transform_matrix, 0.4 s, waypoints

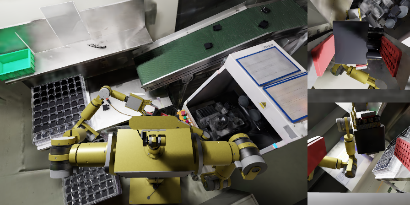R 312 -53 302, 33 89 30, 58 6 -81, 82. L 342 -6 307, -24 -89 -40, 63 -45 63, 53. Camera -146 -1 1341, 47 0 -88, -1 -100 -1
right matrix: 0.746 0.579 0.328 0.312 -0.442 0.062 0.895 -0.053 0.498 -0.813 0.302 0.302; gripper: 0.082
left matrix: 0.742 0.626 -0.240 0.342 0.096 -0.454 -0.886 -0.006 -0.664 0.634 -0.397 0.307; gripper: 0.053

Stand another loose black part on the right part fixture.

right matrix: 0.665 0.679 0.311 0.320 -0.380 -0.052 0.924 -0.049 0.643 -0.733 0.223 0.286; gripper: 0.083
left matrix: 0.741 0.626 -0.242 0.342 0.096 -0.455 -0.885 -0.006 -0.664 0.633 -0.397 0.307; gripper: 0.012
